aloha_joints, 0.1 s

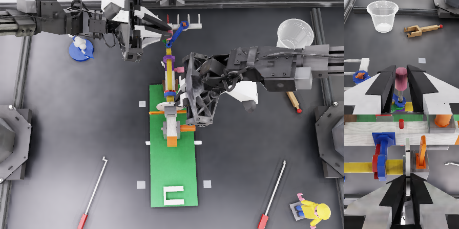R joints -12 6 21 10 35 159, 70 -12 142, -1 49 -87, -100 -3 -1, 4. L joints 41 12 31 63 -45 -44, 227 12 176, 1 -97 -25, -100 -2 3, 12. Camera -156 -7 800, 29 1 -96, -1 -100 -1
[0.715, 0.216, 0.540, 1.099, -0.788, -0.767, 0.20, -0.218, 0.097, 0.373, 0.177, 0.608, 2.781, 0.06]

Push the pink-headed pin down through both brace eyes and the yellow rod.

[0.715, 0.216, 0.540, 1.099, -0.788, -0.767, 0.00, -0.217, 0.102, 0.367, 0.176, 0.610, 2.782, 0.00]
